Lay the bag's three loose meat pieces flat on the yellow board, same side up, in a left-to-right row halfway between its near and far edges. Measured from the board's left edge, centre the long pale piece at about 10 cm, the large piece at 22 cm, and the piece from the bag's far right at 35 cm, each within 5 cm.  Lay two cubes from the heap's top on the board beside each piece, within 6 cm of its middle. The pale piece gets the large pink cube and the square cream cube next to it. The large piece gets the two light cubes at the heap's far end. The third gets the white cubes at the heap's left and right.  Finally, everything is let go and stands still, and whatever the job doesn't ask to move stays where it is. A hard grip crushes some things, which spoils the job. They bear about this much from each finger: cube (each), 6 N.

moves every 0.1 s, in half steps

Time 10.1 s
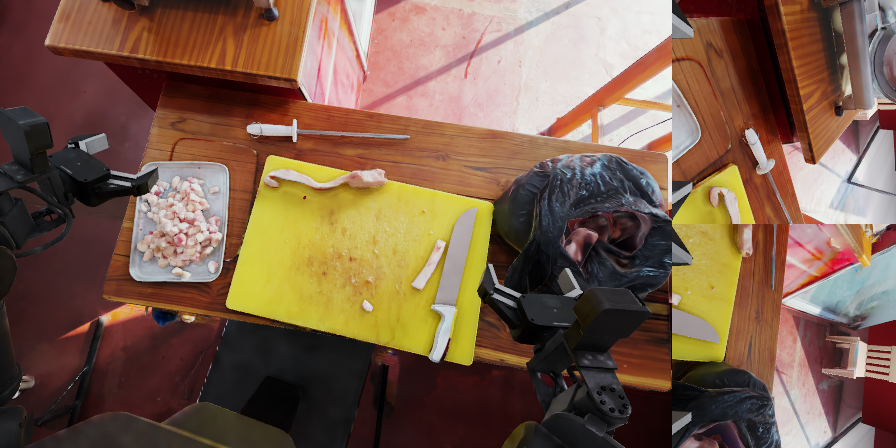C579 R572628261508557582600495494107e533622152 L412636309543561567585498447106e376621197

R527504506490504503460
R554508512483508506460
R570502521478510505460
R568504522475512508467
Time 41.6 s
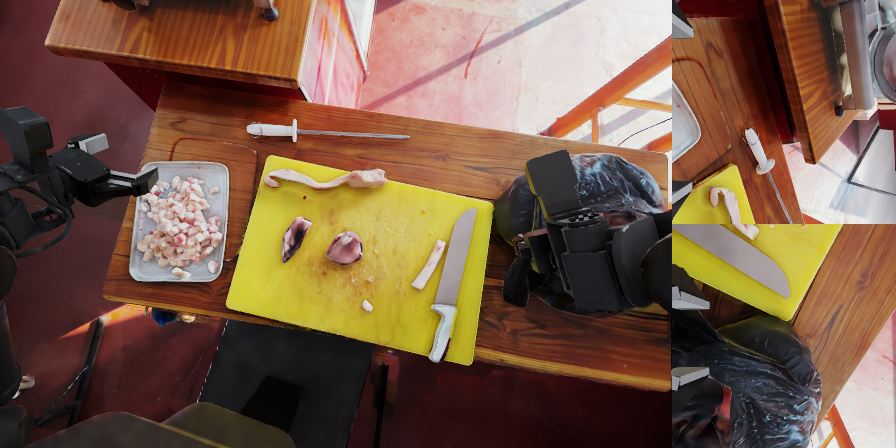C579 R586635270533591525590462521050e591561191 L412636309543561567585498447106e376621197

R572484489502512493500
R544490494503508495500
R537492492503506495500
R541494489501506496500
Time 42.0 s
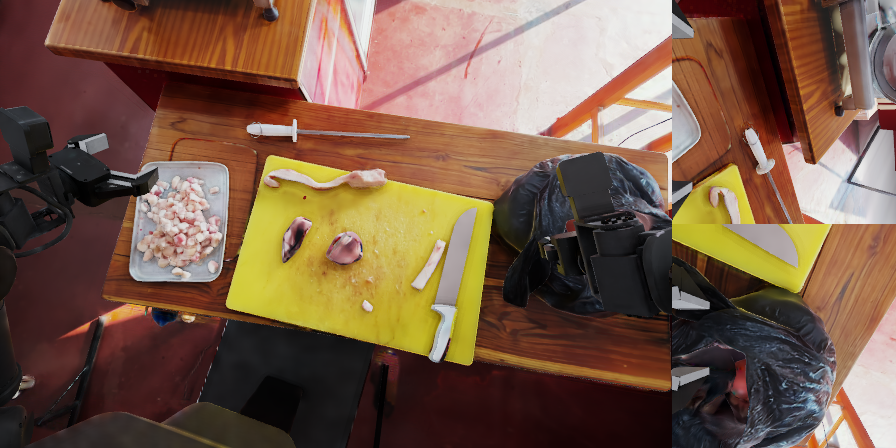C579 R598633268539589524589457515050e592560188 L412636309543561567585498447106e376621197

R544494488501508496500
R525496494
R522496495
R522496495501504497500
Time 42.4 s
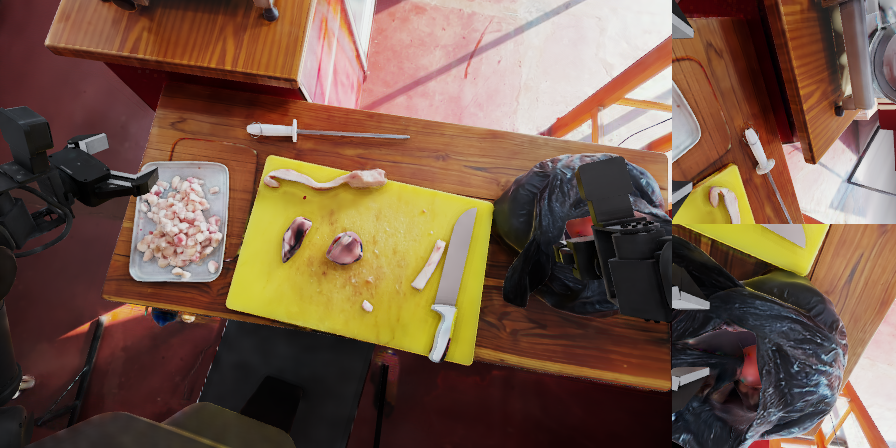C579 R603633266541588523589456512050e592560186 L412636309543561567585498447106e376621197

R523496494501504497500
R520498496501504497500
R517496494
R511498496
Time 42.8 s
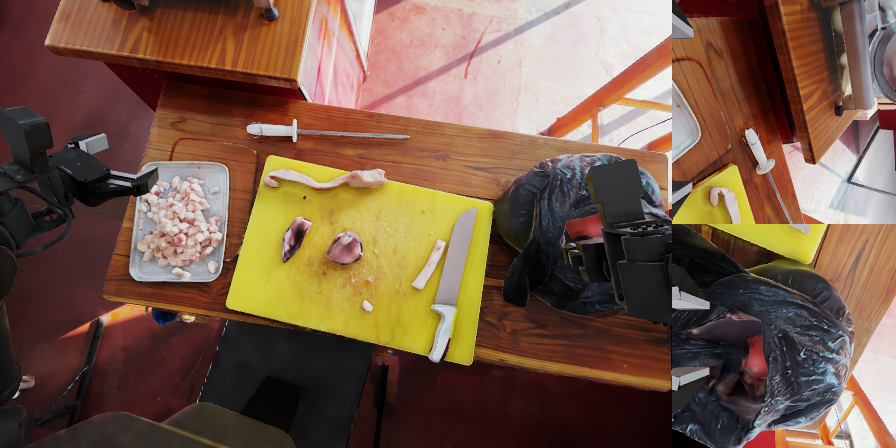C579 R606633265542588522589455510050e592559185 L412636309543561567585498447106e376621197

R513498496
R513498496501502497500e501486497
R511498496e501486497
R508496499
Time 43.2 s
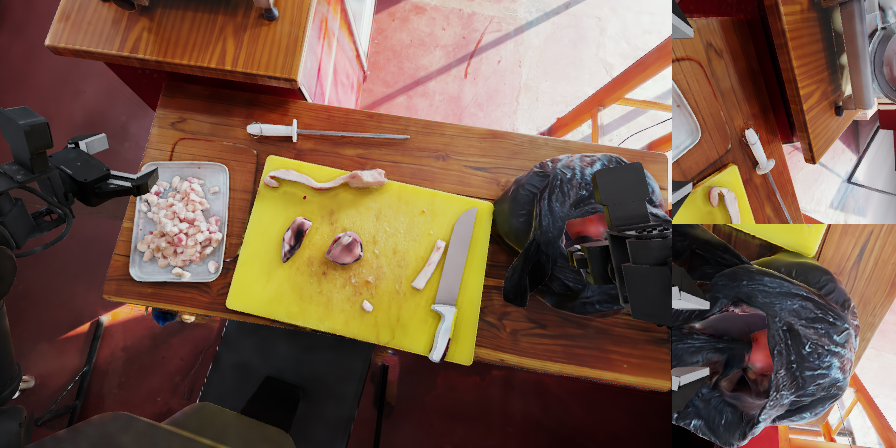C579 R608633264543587522588454509050e592558184 L412636309543561567585498447106e376621197

R504494501
R502496499
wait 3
R521512508
R541526516500502500500
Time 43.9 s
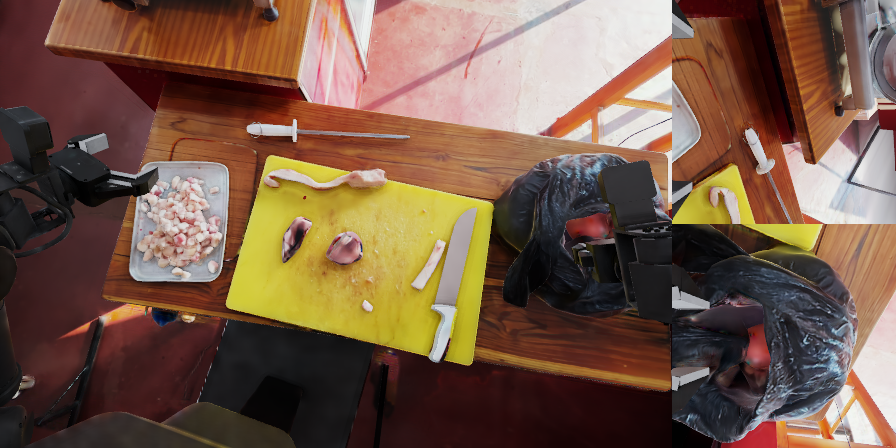C579 R612634266544587522588454509050e592558184 L412636309543561567585498447106e376621197

R547534521
R547536522500504500500
R547536522
R549536522
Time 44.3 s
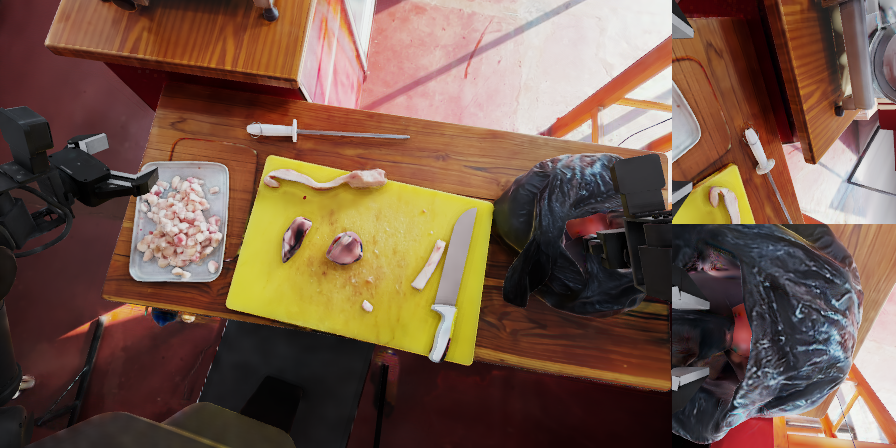C579 R621640270544587522588453507050e592560189 L412636309543561567585498447106e376621197

R548536524
R548536524500502500500
R548536524
R548534524
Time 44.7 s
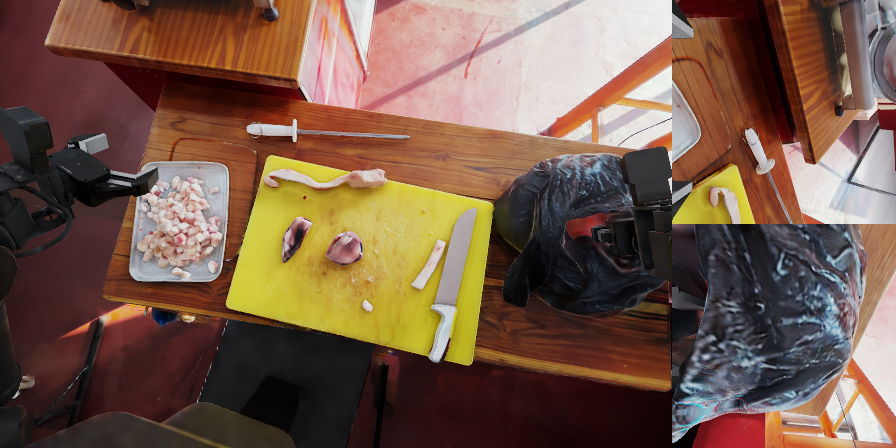C579 R632647276544587522588454506050e590562196 L412636309543561567585498447106e376621197

R546534525
R546534525
R537528515
R525522506
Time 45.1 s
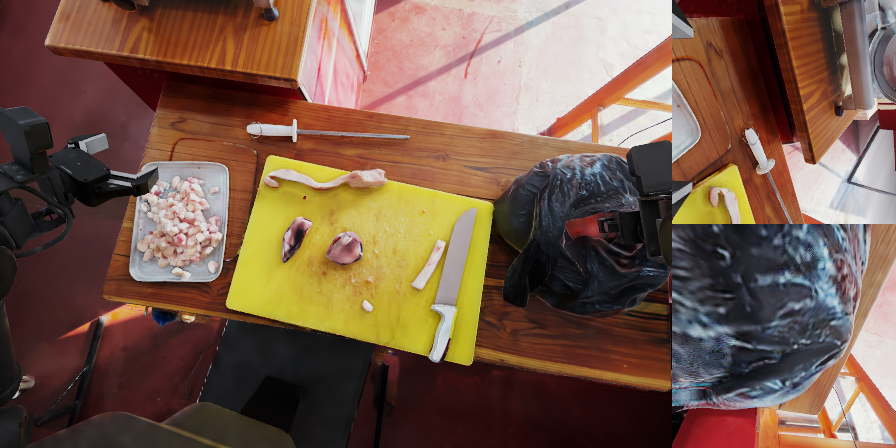C579 R640653281544587522588454506050e588565203 L412636309543561567585498447106e376621197

R518518503
R513518500
R510518499
R510518499
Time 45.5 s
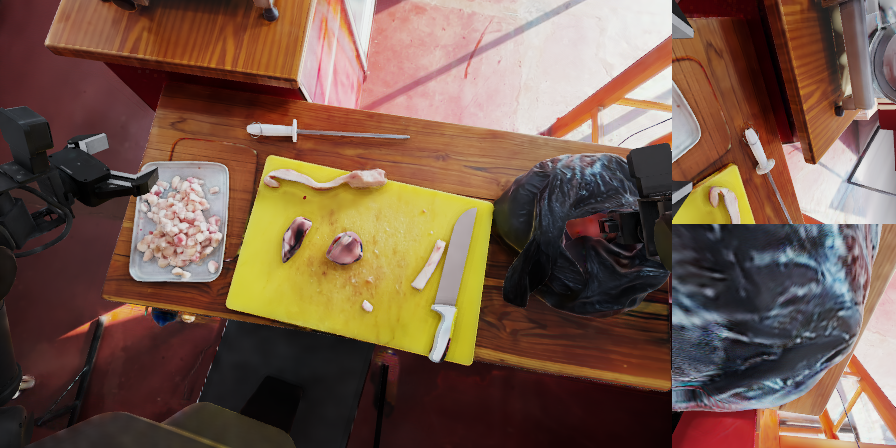C579 R642656281544587522588454506050e587567206 L412636309543561567585498447106e376621197

R508512504
R506506506
R504502505500500500460
R501502502500502500460
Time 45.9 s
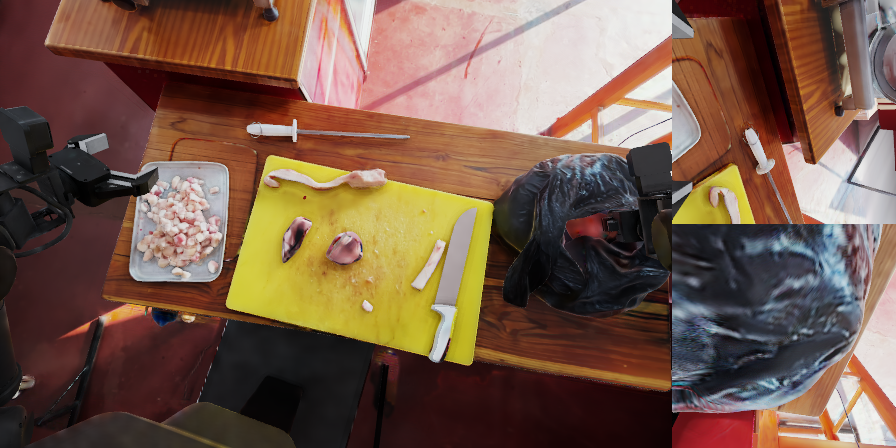C579 R643657282544587522588454506039e586568207 L412636309543561567585498447106e376621197

R500502500500502500461
R500502500500500500462
R500502500500500500462
R500502500500500500462
R499498503
R498494507
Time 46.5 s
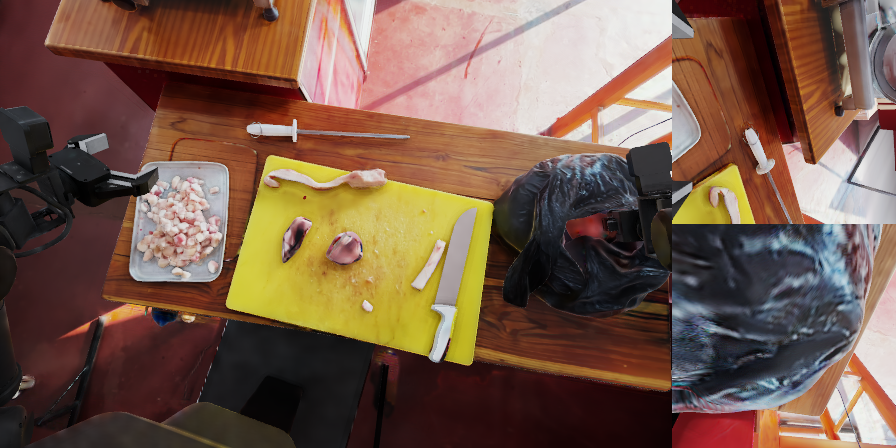C579 R643657282544587521588454506038e586568207 L412636309543561567585498447106e376621197

R492484507
R485474505
R468468492501500502464
R457464478502500499464
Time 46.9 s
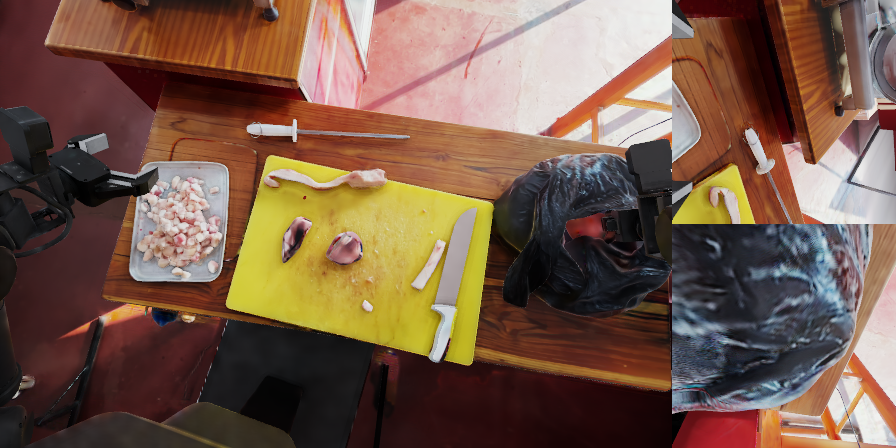C579 R639653280544587520588454505036e588566204 L412636309543561567585498447106e376621197

R449460472502498499464e517490444
R445460474
R462474487
R468466493
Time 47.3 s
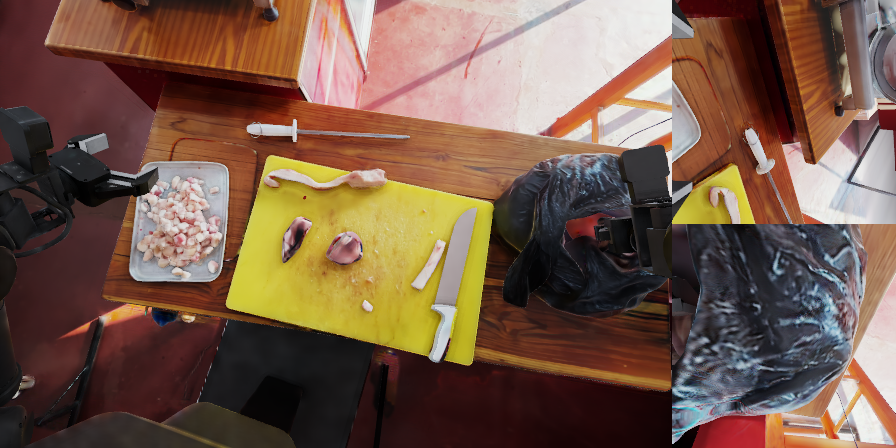C579 R630647275544587521589454506036e590563196 L412636309543561567585498447106e376621197

R461450492
R457432497
R460428498
R479452500
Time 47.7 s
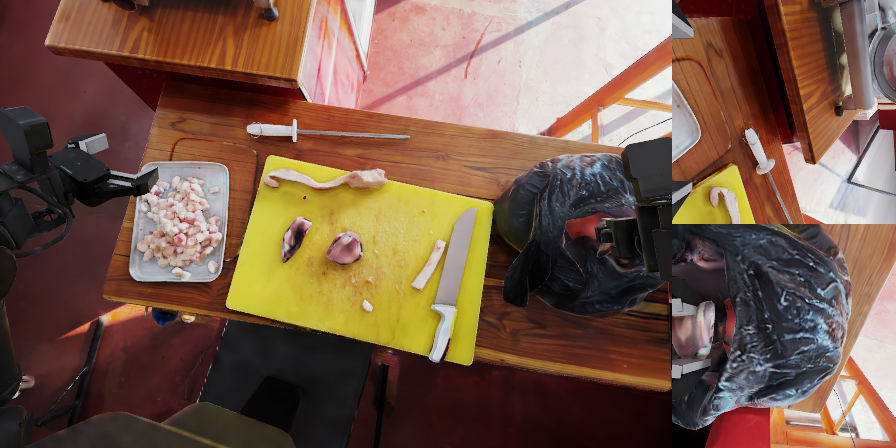C579 R622636274544587521589454506036e591560193 L412636309543561567585498447106e376621197

R496480506
R501496502
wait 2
R471496501500504500490
R442494502500506500490
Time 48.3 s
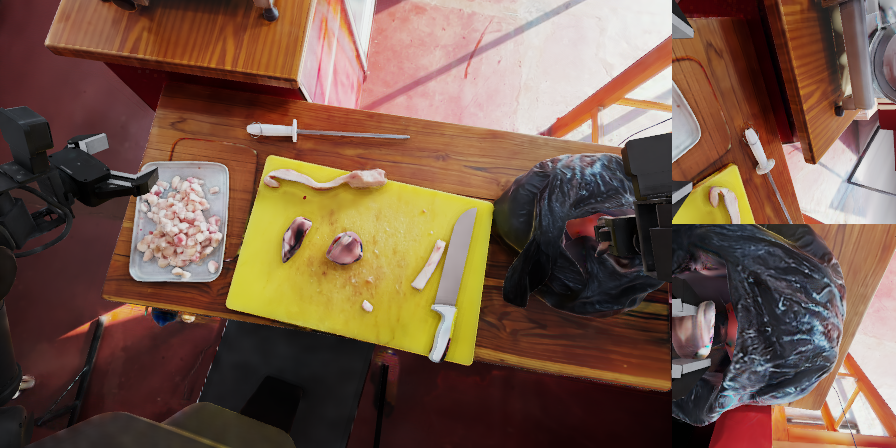C579 R618634274545587520588454504035e591560193 L412636309543561567585498447106e376621197

R428496505500504500490
R429498502500506500490
R429498502501506502490
R429498502501506502490
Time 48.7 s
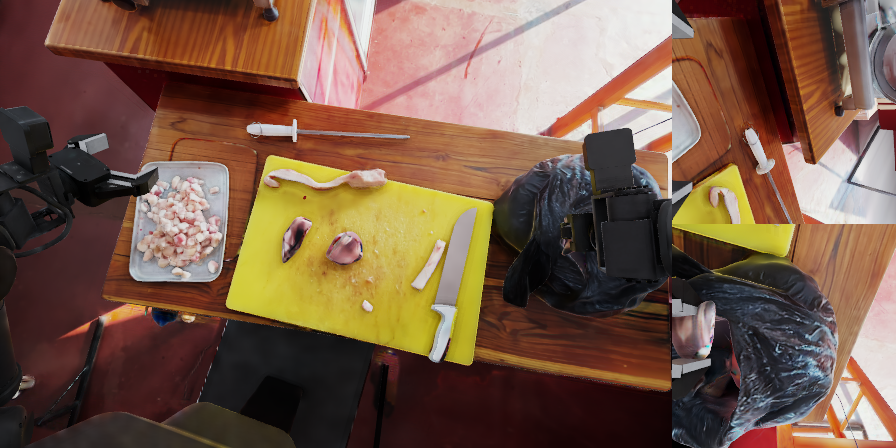C579 R603633274545587518589454499035e590562196 L412636309543561567585498447106e376621197

R429498500500506500490
R426502499500504500490
R427508496500506500490
R427512494500506500490
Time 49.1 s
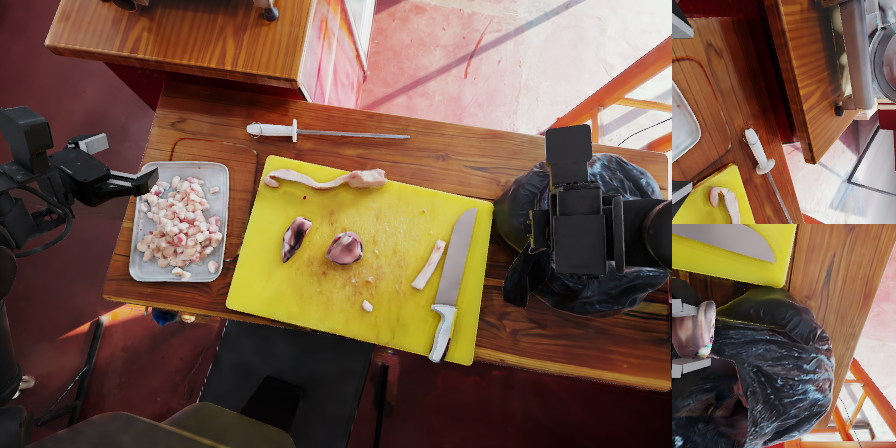C579 R589633274547587516588454494035e590564198 L412636309543561567585498447106e376621197

R427518490498508501490
R427522490498508501490
R431530487498508501490e494500521
R430534485498510501490e494498521
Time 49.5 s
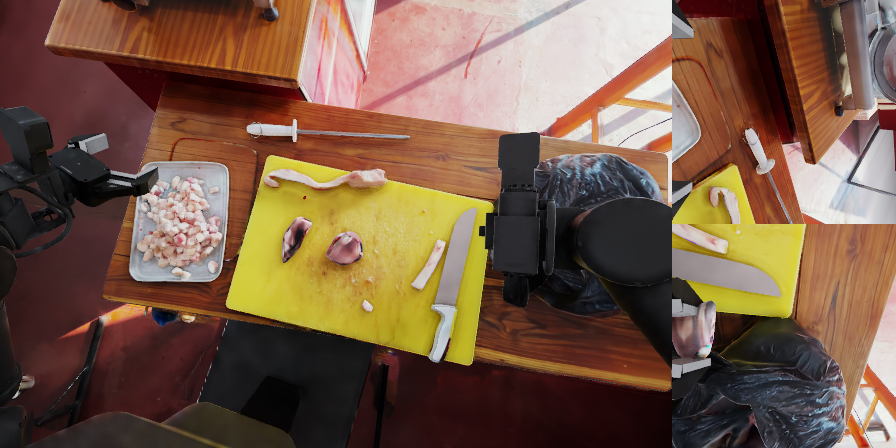C579 R575638272547587512588454487035e589565201 L412636309543561567585498447106e376621197

R438534483499510498490
R438538483500510500490
R437542481498510501490
R440538484498510501490
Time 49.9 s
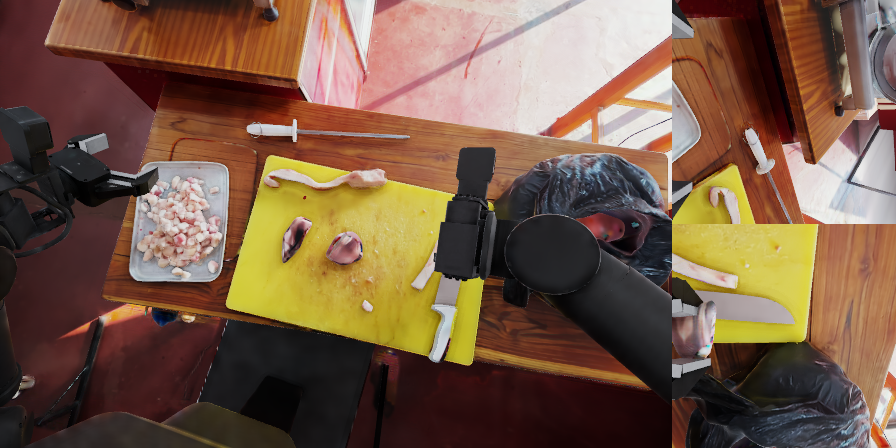C579 R564644269548587509587454480035e587566206 L412636309543561567585498447106e376621197

R441538486499508498490
R442540483499510498490
R439540482497510499490
R442538483498510501490
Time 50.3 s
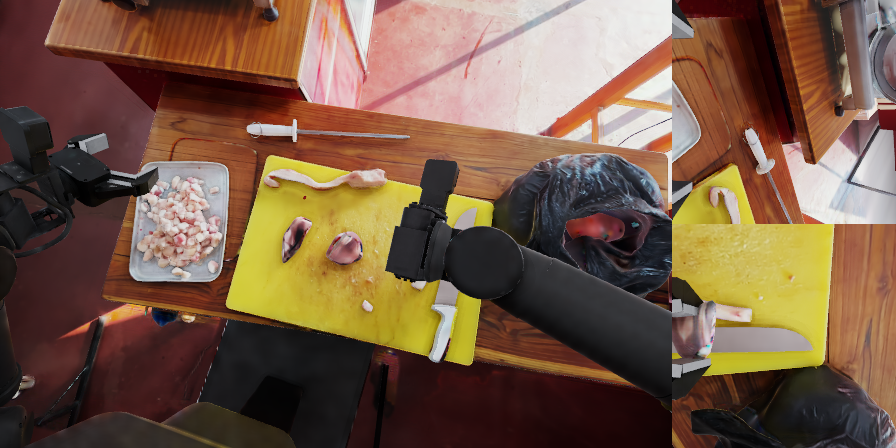C579 R550653266549587504584454472035e582565217 L412636309543561567585498447106e376621197

R442540483500510500490
R443544481498510501490e464510552
R452552482497506499490e463514548
R467550490499504498490
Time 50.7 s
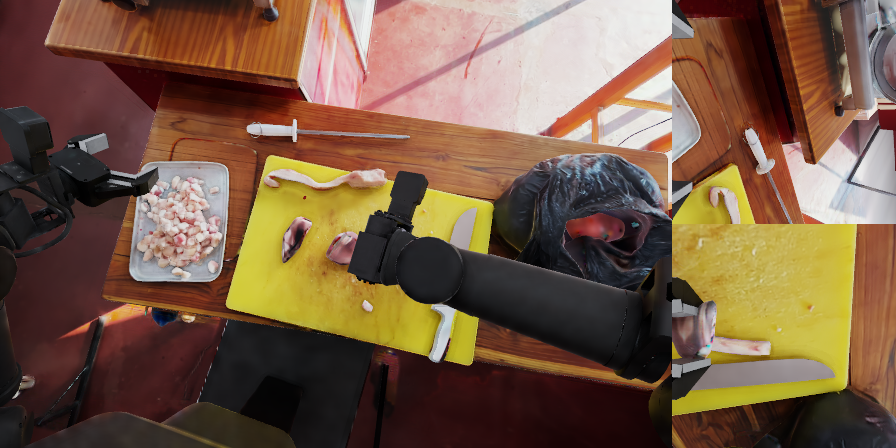C579 R540662264549587501582454466035e576568226 L412636309543561567585498447106e376621197

R480540492
R491536492
R497534497e480492528
R499532496e477484533
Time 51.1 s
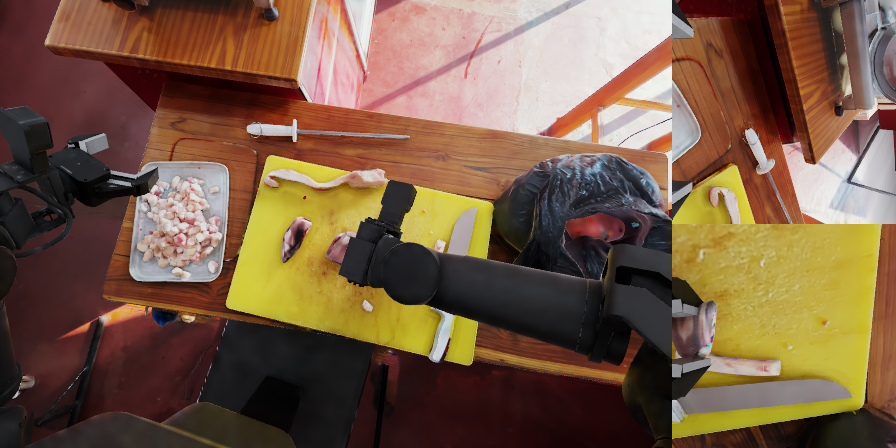C579 R537669262548588500582455466035e572570230 L412636309543561567585498447106e376621197

R503520503
R504516501
R502514499e483486520
R501514497e481480525
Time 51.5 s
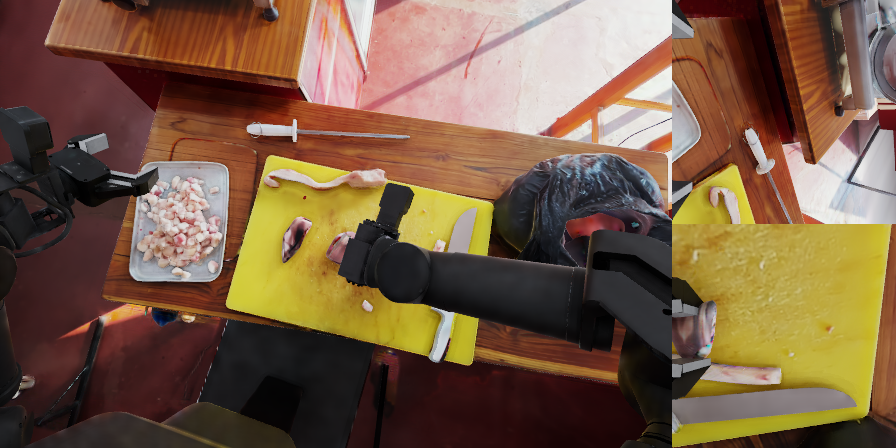C579 R537673262548588500582455466035e569569233 L412636309543561567585498447106e376621197

R505508503
R504508501
R503506503
R502506506e482482521
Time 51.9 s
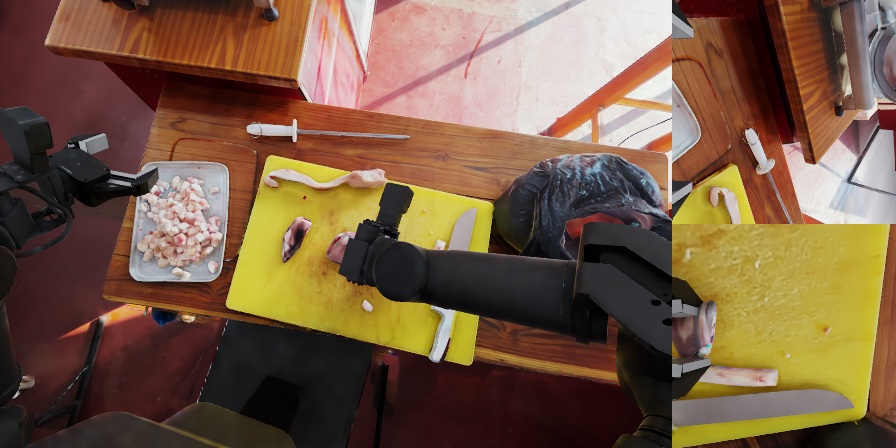C579 R537674263549587500582454466035e567567236 L412636309543561567585498447106e376621197

R503504503500502500520e483480518
R504500505499500498520
R503500501500500500518
R500500500500500500505
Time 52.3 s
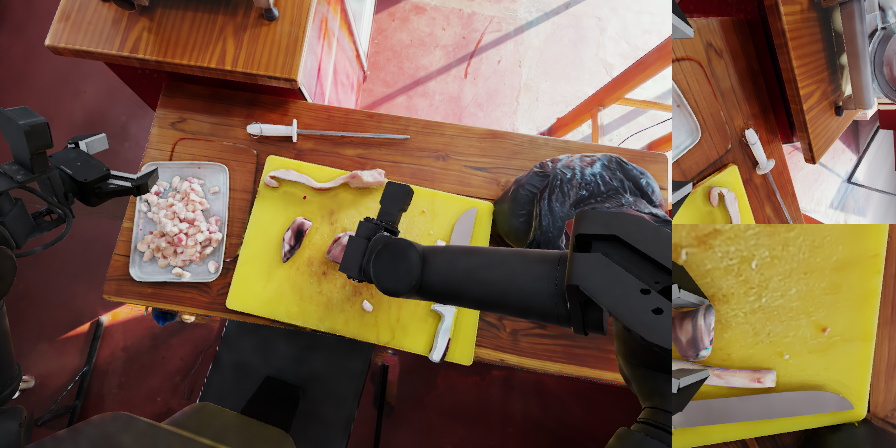C579 R538674264549587500582454466053e565565238 L412636309543561567585498447106e376621197

hold
hold
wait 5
R497472503 L499512484489488499460
R494444508 L500522466477476501460
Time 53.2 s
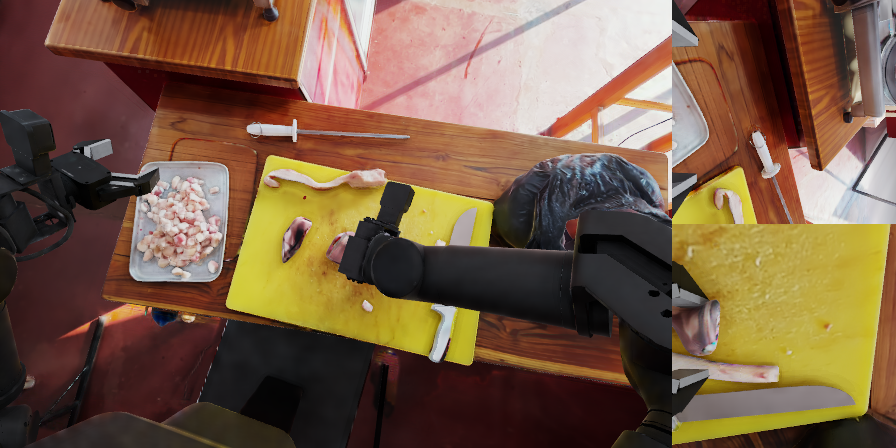C579 R538671263549587499581453466053e566562237 L411638306538565565588495453088e378622197

R499432511 L509520463475472500460
R509432501504498505500e519434487 L511516469478474497460
R530448488504498507500e532432470 L505514469478472497465
R530470495 L496514480482482502477e429474527
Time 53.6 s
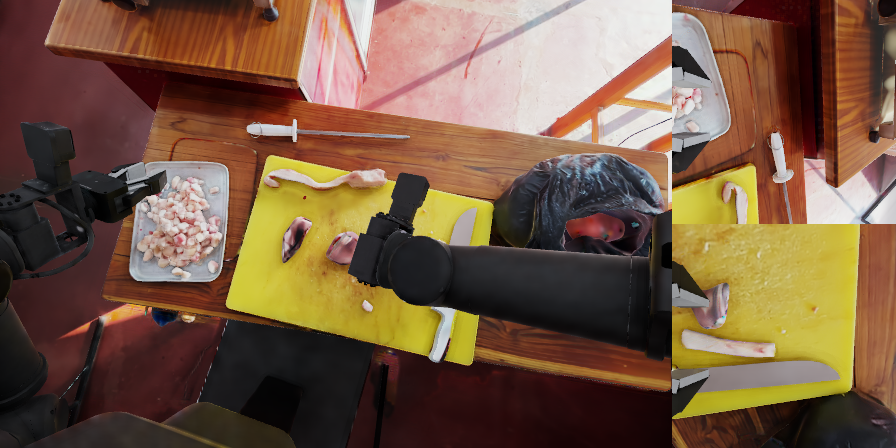C579 R540660262547588501583456466053e571552233 L414643301530573562594489467036e384625199

R537480486503500503500 L487516473473474502491e441482538
R547476483504498507500 L488516462467466502500e458488533
R562472478505498509500e546454435 L486522452462458500500e451480518
R560472478507498508500e542456429 L486526446456454500500e443472506
